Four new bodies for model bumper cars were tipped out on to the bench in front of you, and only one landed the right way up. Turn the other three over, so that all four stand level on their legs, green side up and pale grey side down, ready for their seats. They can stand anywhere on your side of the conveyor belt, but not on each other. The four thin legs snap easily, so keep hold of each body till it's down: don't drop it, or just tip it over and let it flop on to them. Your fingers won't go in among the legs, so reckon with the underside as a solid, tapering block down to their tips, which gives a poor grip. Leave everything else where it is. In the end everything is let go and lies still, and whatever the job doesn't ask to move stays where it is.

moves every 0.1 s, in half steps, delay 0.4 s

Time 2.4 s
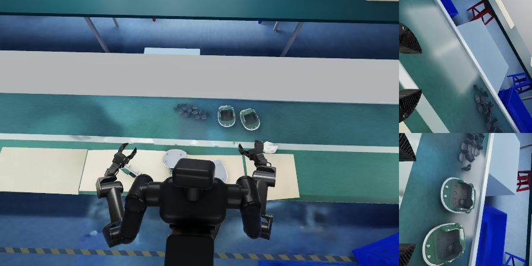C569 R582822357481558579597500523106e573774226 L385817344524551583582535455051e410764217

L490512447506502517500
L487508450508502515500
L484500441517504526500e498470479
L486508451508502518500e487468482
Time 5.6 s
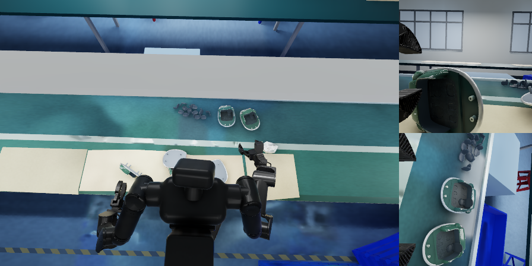C569 R582822357481558579597500523106e573774226 L371840288507512599507599487051e403761218

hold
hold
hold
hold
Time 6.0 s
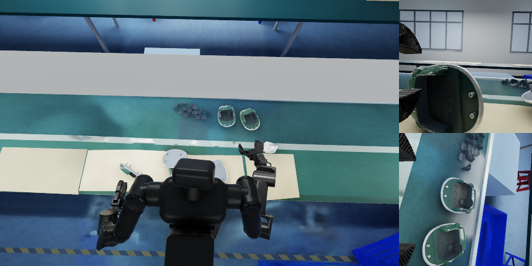C569 R582822357481558579597500523106e573774226 L371842289507512599507599488051e403762220

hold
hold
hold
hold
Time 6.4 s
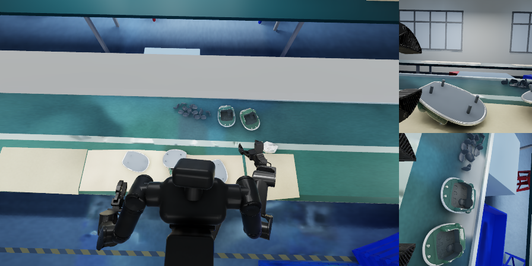C569 R582822357481558579597500523106e573774226 L371842289507512599506599488051e403762220

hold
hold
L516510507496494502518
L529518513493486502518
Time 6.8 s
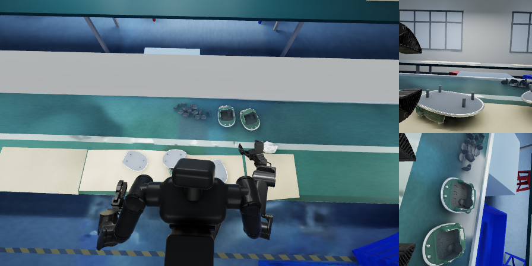C569 R582822357481558579597500523106e573774226 L371842289507512599506599488051e403762219

L544522517493480502513
L550526522489478503505
L546518521493480502500
L543518521493480502500e551492474
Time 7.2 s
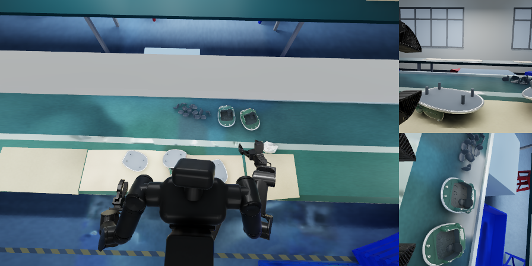C569 R582822357481558579597500523106e573774226 L373844291504515599506599485059e407762218

L543526524489478503500e547490478
L559530522489484500500
L540526524493484499500
L518522528494486500500
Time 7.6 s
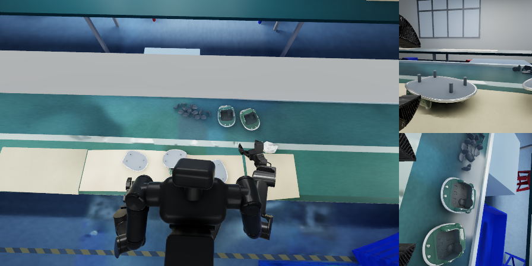C569 R582822357481558579597500523106e573774226 L382850295489522597507597478068e423764211

L512518528497490500500e495506506
L512514522497492500500e486502503
L515512516
L508508512499498499500
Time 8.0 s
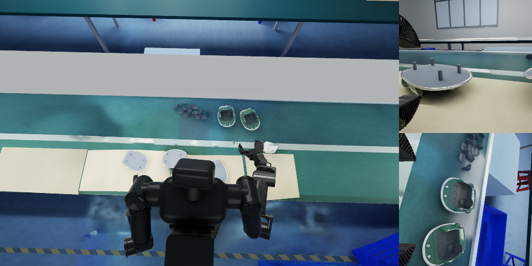C569 R582822357481558579597500523106e573774226 L390857299476530592508595471068e431764209

L498508511
L496508510500496500500e473500505
L496508510e466498504
L506508511497500500500
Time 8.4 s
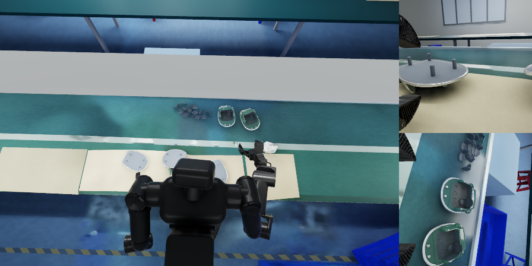C569 R582822357481558579597500523106e573774226 L392860303472532591509595470068e430765210

L503508508
L499502507e483500503
Le483496501
hold
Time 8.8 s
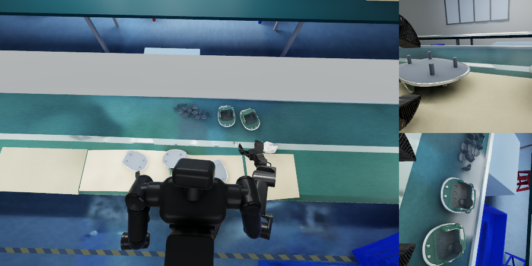C569 R582822357481558579597500523106e573774226 L391861306470533590510595469068e427765212

L503500497
hold
hold
hold
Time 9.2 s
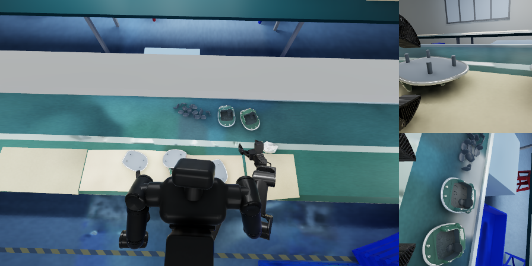C569 R582822357481558579597500523106e573774226 L391862307470533589510594469068e425766212

hold
L496502510
L492508520
L486512539
L482516552e457518537
L481512556e452516540
L491510554
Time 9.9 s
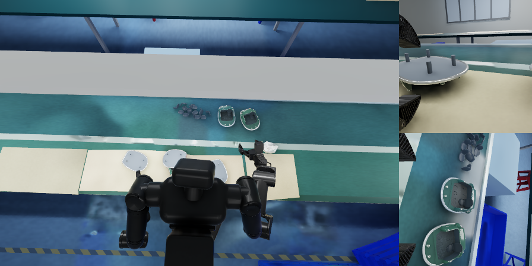C569 R582822357481558579597500523106e573774226 L390862307469533589510594469068e424766213

L492508547
L487504546
L489502536
L491502530e475504521
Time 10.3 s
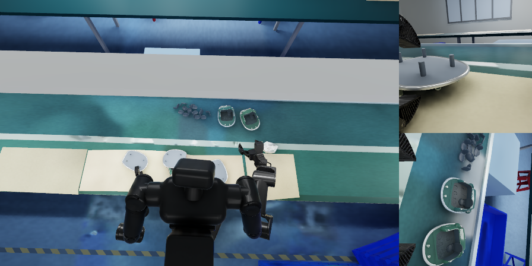C569 R582822357481558579597500523106e573774226 L386865316469533589510594469068e419769219

L495498517500500500460e474498514
L502494513500502500460
L504484507500502500460
L500480500499500499460
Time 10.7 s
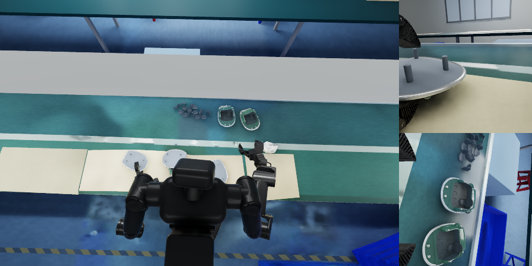C569 R582822357481558579597500523106e573774226 L384866324469533589510594469068e417772223

L500470497500500500460
L497466494499500501460
L498472496499500501462e481478482
L497480497499500501464e478482488
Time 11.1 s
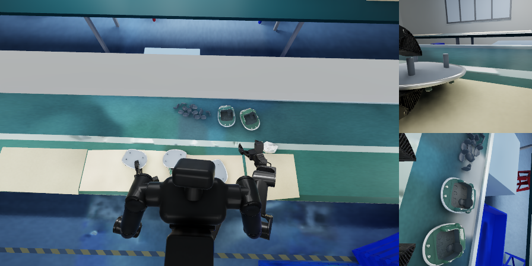C569 R582822357481558579597500523106e573774226 L384863326469533589510595469043e413771224

L503488503500502500465
L504494504501502499465
L502496504
L502496504
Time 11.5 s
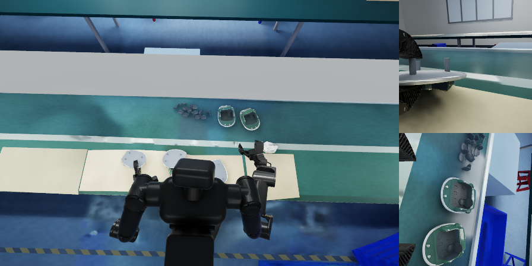C569 R582822357481558579597500523106e573774226 L384858325468533589510594469036e412767220

L500496503
L500496503
L500496503
L500498503
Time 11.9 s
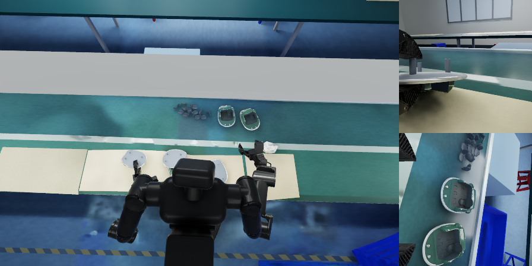C569 R582822357481558579597500523106e573774226 L384857325469533589511594469035e410766219

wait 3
L504482504499500499490
L510464504498500496490
L519444506498500490490
Re530486495 L524438506498500485490
Re537482493 L526438508499500486490
R500506494 L527440506498500485490
R499502499 L531438507497500483490
L534434510497500483490
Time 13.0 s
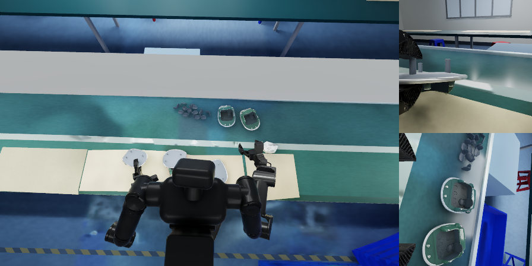C569 R582822358481557580597500523106e573774225 L387849327471537589516593467035e409762215

L521458506500500489490
Re528484496 L520458505500498489490
Re528484496 L527448506497498483490
L537432513498500482490e492466482
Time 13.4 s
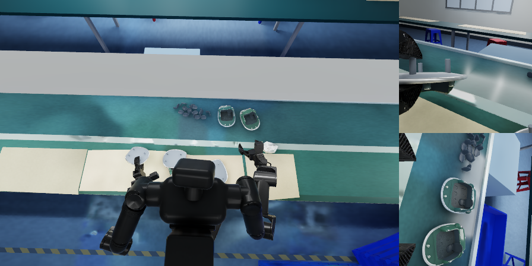C569 R582822357481558579597500523106e576772225 L394838328477542588527589465035e409754209

L519456506501500490490e490478490
R487500502504496501460 L529464507498500487490
R476498502506490503460 L543460510496500480490
R476502499504490501460e521488495 L549452515499500480490
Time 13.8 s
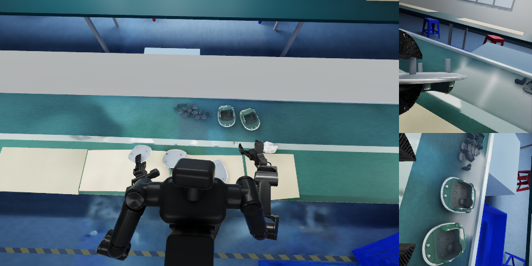C569 R582822357481558579597500523106e579771224 L400828330481546587537585463035e409750205

R465498503509486503462e523488496 L551470515498500479490
R449500502512480505479 L564484516496498475490
R450502500510482504489 L564488519496500475490
R452502502511482502500 L567490522498500476490e499522516
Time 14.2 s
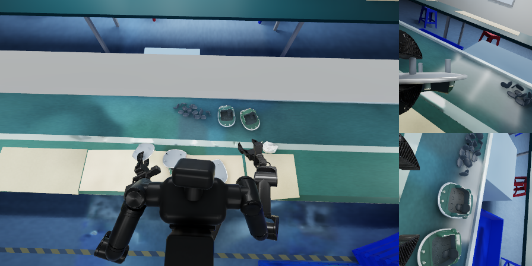C569 R579822358477555580596500527079e580770224 L407820332487549586547580462035e408747203

R446500505513478504500 L569494523498500476490e499528518
R449500505512480505500 L574494523498502473490
R449496507514480505500 L572492523498500473490
R446496508514478505500 L573494521498500473490
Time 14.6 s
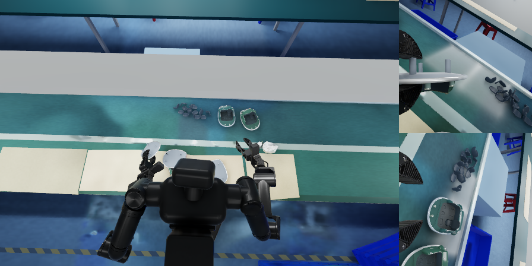C569 R569821359465548581592499540051e582769224 L419817335494554584560569460035e411749204

R449498507513480504500 L572492523498500473490
R451496509513482504500 L572494523496500475490e508534527
R446496508514480505500 L574492523498500473490e505534530
R451494509514480505500 L574490523499502475490
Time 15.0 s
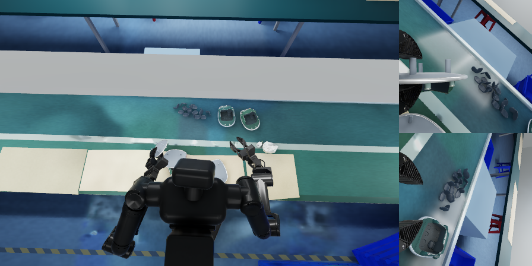C569 R557821359451539578584498554051e583770227 L433817338504557582571556458035e412755207

R451496509514480505500 L572492523498500476490
R449494510514480505500 L574494523498500473490
R452496510513480504500 L573494521498500473490e511530532
R452494510514480505500 L573492521496500475490e506530535
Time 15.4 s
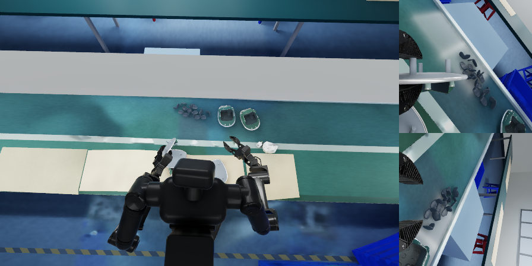C569 R546820360438530573575494566051e582773232 L447817342514558580580541456035e415762212

R451494512514480505500 L574488523496502475490
R452494510513482507500 L574486523498502473490
R458492510512484505500 L566488520498502476490
R465494511510486504500 L559490516498500479490e501520528
